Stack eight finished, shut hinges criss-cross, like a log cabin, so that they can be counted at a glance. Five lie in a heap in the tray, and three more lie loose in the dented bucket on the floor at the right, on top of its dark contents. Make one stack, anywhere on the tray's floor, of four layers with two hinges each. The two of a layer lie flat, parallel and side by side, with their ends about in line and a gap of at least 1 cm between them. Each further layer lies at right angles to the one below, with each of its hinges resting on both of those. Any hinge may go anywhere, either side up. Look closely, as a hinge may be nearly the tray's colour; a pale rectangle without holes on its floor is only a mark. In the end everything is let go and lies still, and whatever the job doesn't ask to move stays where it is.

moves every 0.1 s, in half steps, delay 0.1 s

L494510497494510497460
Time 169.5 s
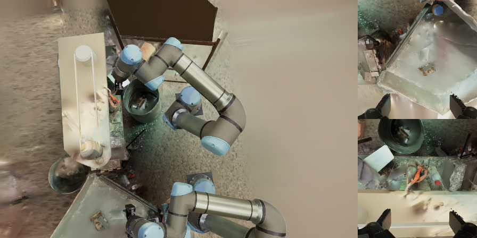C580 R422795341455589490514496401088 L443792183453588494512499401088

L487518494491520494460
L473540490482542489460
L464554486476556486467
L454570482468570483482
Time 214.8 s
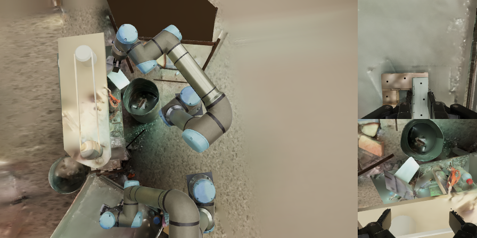C580 R424795378464593505484499401088 L418892178500600500539500592025

R547502645502534490500 L500500500500498500512
R550502630500530490500 L500500500500498500512
R548502615499526492500 L500500500500500500505
R537502581499518494500
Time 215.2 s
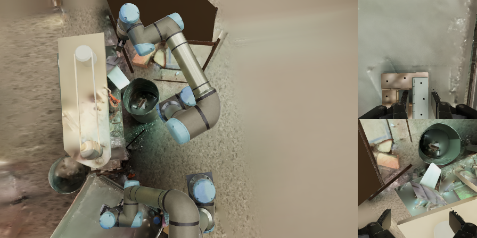C580 R433796402471595511465501406088 L418892178501600500538500593037

R527502559501514496500
R512500526500508498500
R504498513
hold
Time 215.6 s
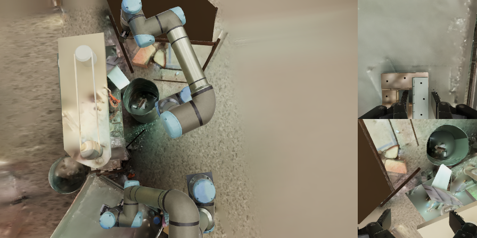C580 R436796409474596513459501409088 L418892178501600500538500593037

hold
hold
R514500514500504498500 L500482500
R526502529498506498500 L500466500
R555502564497516495500 L506436513500494500500
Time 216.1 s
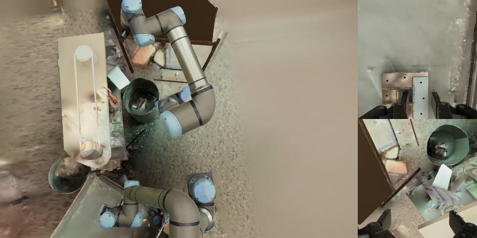C580 R438796411475596513457502410088 L418890178501600500538500593037

R571504585497522493500 L514424525500486500500
R598504609495530491500 L531424558500470502500
R609506615495532491500 L544440580500458502500
R625506616493534491500 L556450602500448500500
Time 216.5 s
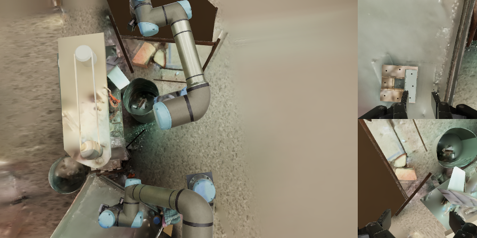C580 R454797429482597514443501418088 L423877186500600500523500597037

R631506606493534491500 L558450603500446500500
R638506595493534491500 L560452607500444500500
R644506588493534493500 L560452607500444500500
R650508577491534492500 L555454608500444500500
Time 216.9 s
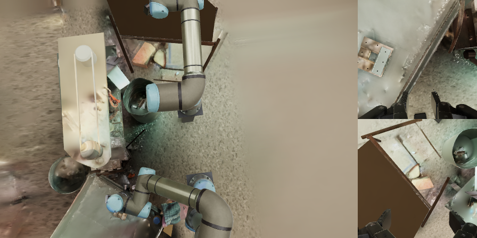C580 R478798447490599513427502432088 L434868206500600500488500599037

R655508570491532494500 L553454608500444500500
R659508556491532494500 L551456610500444500500
R663508547490532496500 L551456612500442500500
R667508533490532496500 L548456613500442500500
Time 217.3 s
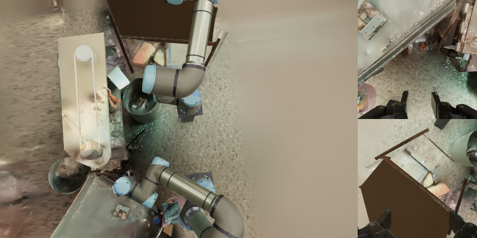C580 R507799458496600509414501449088 L443860226500600500454500589037

R668508525490532496500 L544456615500442500500
R670508511492530497500 L540458616500442500500
R670510503492530499500 L536460617500442500500
R668510487492530499500 L531462621500442500500
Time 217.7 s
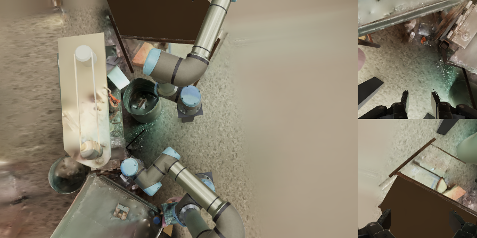C580 R538801461499600504406500466088 L451853247500600500424500565037

R668510479492532499500 L529464620500444500500
R665510458494532499500 L526470624500442500500
R663512447498530500500 L525476624500442500500
R655512430500530500500 L520486627500442500500
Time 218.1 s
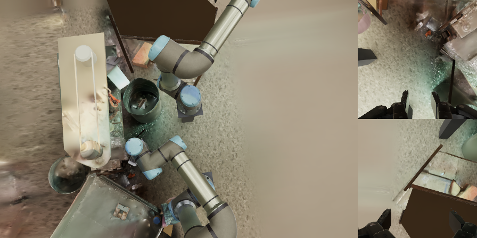C580 R568803455500600500401500486088 L455847269500600500406500534037

R650512423500530500500 L518494627500444500500
R644512410500532500500 L514504628500444500500
R639512405500530500500 L511510630500444500500
R631514394500530500500 L509522629500446500500
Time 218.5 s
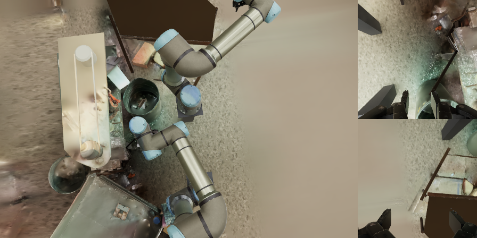C580 R595805440500600500400500505088 L458847292500600500400500498037

R625512389500530500500 L507528629500446500500
R617514377500530500500 L504540626500448500500
R614512373500530500500 L502544628500450500500
R603514365500530500500 L494558623500454500500
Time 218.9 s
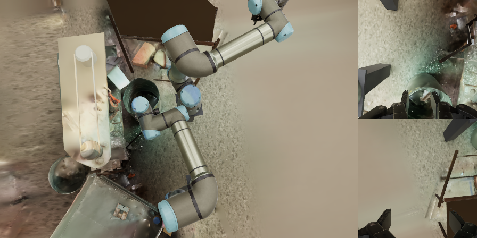C580 R617807418500600500403500524088 L459853316500600500406500466037

R596514360500532500500 L491566620500456500500
R580514367500528500500 L480584612500460500500
R573512376500526500500 L476592608500464500500
R551510411500518500500 L467608594500472500500
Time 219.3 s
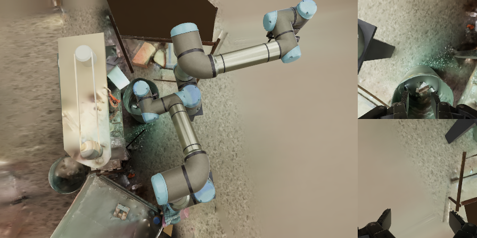C580 R633809394500600500409500542088 L456867337500600500418500442037

R537508435500514500500 L462614585500478500500
R517504470 L452624569500484500500
R508502487 L448628560500488500500
L445634550500494500500
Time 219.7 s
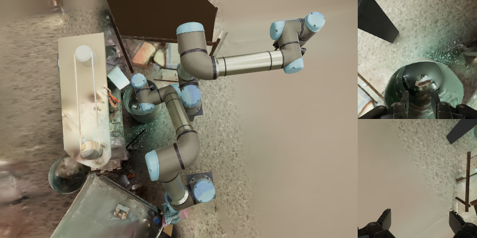C580 R638810386500600500412500547088 L448889351500600500425500433037

L444634544
L444638535504498503500
L446638534505498505500
L452640531511500510500
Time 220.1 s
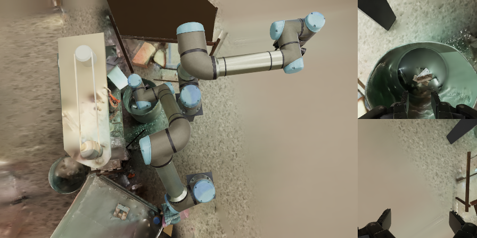C580 R638810386500600500412500547088 L438913358498600502427500432037

L455640529512500512500
L462634522516500515500
L465626519514500514500
L475594514512500512500
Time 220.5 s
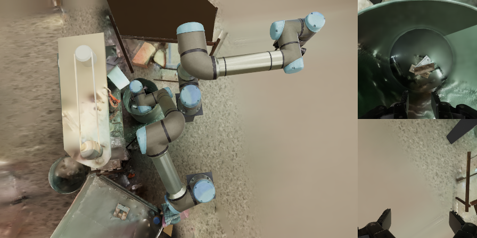C580 R638810386500600500412500547088 L431937364490599511426500432037

L482568509509500510500
L491532503505500505500
L496514499
hold
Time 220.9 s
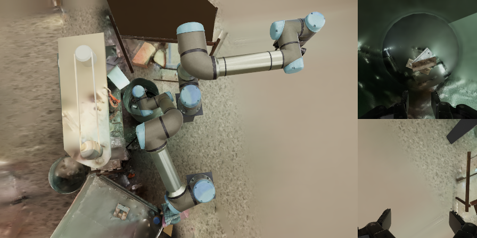C580 R638810386500600500412500547088 L429946365486598515426500432037

hold
L500508498501486496500
L498514498501474492500
L498528498503446482500
L497538495502428476500
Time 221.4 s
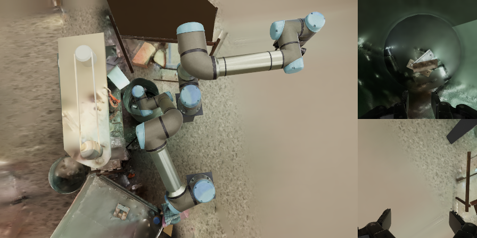C580 R638810386500600500412500547088 L429948365488598514437504422037

L497548495501408472500
L497550493499404471500
L497550495497400471500
L497550493495400471500
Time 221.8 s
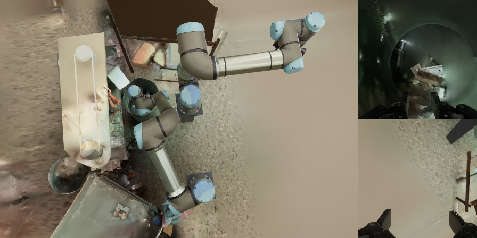C580 R638810386500600500412500547088 L429957364499599510493510401037

L497550495490400472500
L499552494488400474500
L499550496485406477500
L499546494483410479500
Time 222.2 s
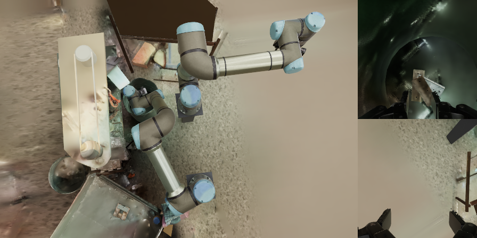C580 R638810386500600500412500547088 L428966363511599506555499416037

L497534495486434484500
L499526496490450488500
L498514498495478495500
L500506500498490498500
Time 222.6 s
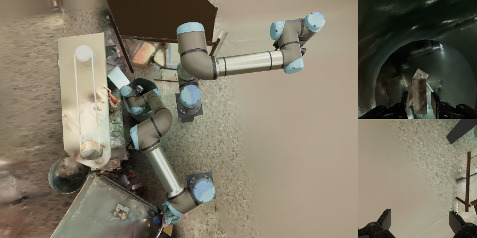C580 R638810386500600500412500547088 L428971362517598504579489440037

hold
hold
hold
hold
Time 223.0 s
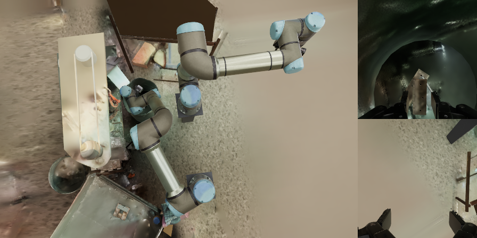C580 R638810386500600500412500547088 L428971362517598504579489440037

L501516496502500498500
L503532494506502499500
L505546495506502499500
L507548497
L506536501
